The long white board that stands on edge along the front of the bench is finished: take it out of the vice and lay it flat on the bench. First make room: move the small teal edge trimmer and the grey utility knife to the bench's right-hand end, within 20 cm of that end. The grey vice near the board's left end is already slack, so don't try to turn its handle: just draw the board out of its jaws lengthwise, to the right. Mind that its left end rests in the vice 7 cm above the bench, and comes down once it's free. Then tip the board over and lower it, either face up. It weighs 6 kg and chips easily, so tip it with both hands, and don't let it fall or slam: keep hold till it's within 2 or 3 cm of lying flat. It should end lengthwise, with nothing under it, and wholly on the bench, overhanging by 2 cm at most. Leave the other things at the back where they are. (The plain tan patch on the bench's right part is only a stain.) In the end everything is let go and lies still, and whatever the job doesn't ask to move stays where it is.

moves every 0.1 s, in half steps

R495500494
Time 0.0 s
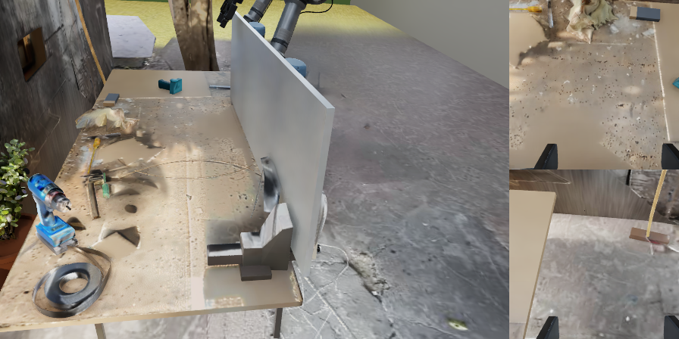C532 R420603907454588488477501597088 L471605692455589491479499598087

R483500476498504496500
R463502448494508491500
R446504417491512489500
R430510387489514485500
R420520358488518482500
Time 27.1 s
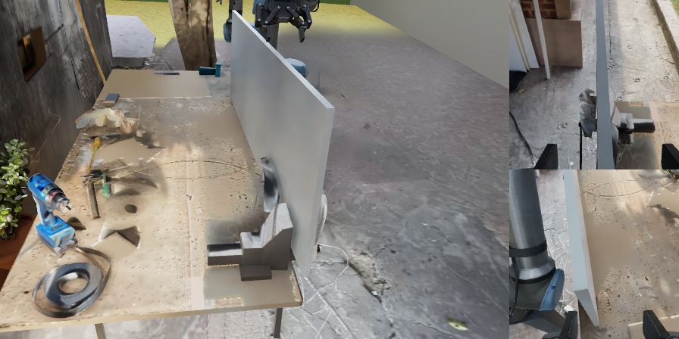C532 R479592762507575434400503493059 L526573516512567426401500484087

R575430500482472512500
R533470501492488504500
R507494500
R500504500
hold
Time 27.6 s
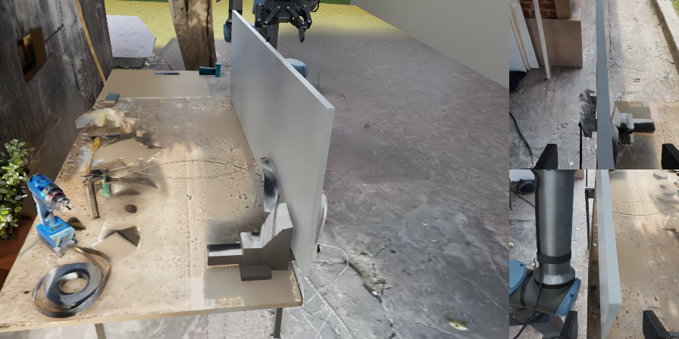C532 R486585763510572431401499484059 L526573516512567426401500484087

hold
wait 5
R500508490500500500486
R501516481500500500486
R501520474500500500486
R502516479
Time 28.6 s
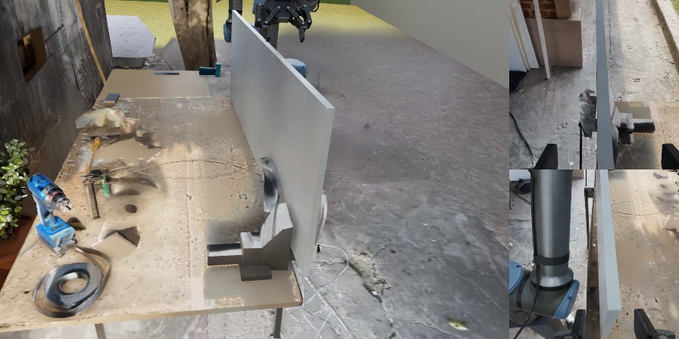C532 R486588759510572431401499484044 L526573516512567426401500484087

R502518479
R503518478
R504522473
R503518478
R500518478
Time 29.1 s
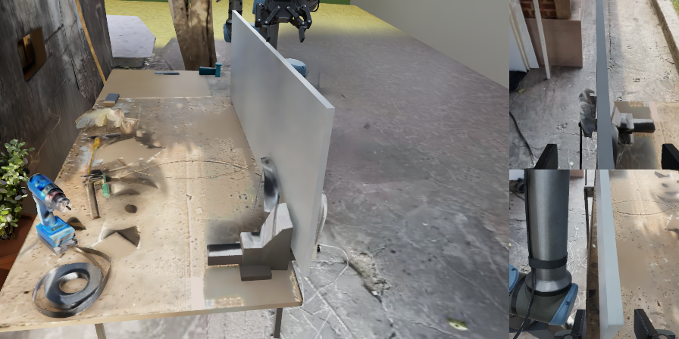C532 R486592754510572431401499484044 L526573516512567426401500484087

R501518477
R501520474
R503516478
R503518478501498498500
R503518478
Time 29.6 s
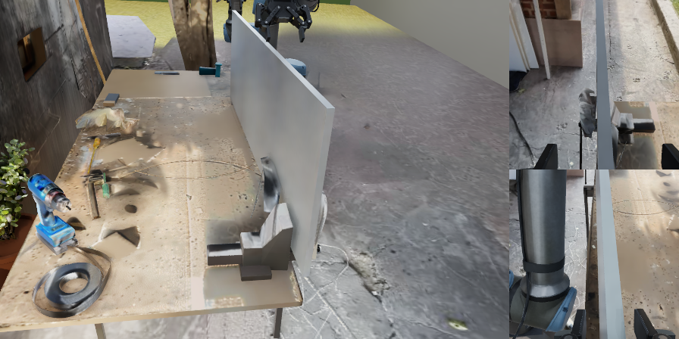C532 R487596749511572432401499483044 L526573516512567426401500484087

R501520474
R500516478
R501518477
R501518477
R503520475
